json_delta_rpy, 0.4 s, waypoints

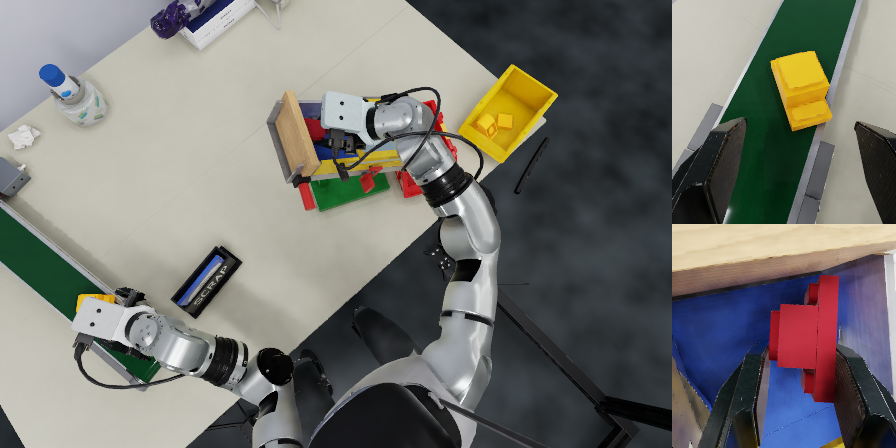R 411 -209 203, 62 53 -58, 75 -62 23, 31. L 397 248 110, 68 48 -55, 57 -82 0, 61. Camera 136 -33 823, 21 -16 -96, -60 -80 0

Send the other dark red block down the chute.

{"right": {"position": {"x": -0.7, "y": -0.2, "z": 0.4}, "rotation": {"roll": 0.3, "pitch": -0.2, "yaw": 0.1}, "grip": 0.52}, "left": {"position": {"x": 0.3, "y": -0.2, "z": -0.2}, "rotation": {"roll": 0.2, "pitch": 0.0, "yaw": 0.5}}}
